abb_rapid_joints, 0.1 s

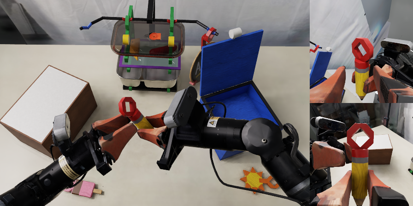R joints 30 69 -61 60 47 -59, 214 -5 348, 27 86 -42, 92 -37 -16, 24. L joints -35 65 -24 21 -60 -56, 216 36 360, 51 -80 33, -79 -27 56, 44. Camera -20 -20 849, 50 0 -86, 1 -100 0
T_ROB_R: MoveAbsJ [29.8,68.9,-60.9,59.9,46.6,-58.6], vmax, fine, tool0;
T_ROB_R: g_MoveTo 23.6;
T_ROB_L: MoveAbsJ [-34.5,65.4,-23.9,20.9,-59.8,-55.6], vmax, fine, tool0;
T_ROB_L: g_MoveTo 43.7;

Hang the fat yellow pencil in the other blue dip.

T_ROB_R: g_MoveTo 10.7;
T_ROB_L: MoveAbsJ [-35.8,67.5,-26.2,19.9,-59.1,-54.4], vmax, fine, tool0;
T_ROB_L: g_MoveTo 43.5;
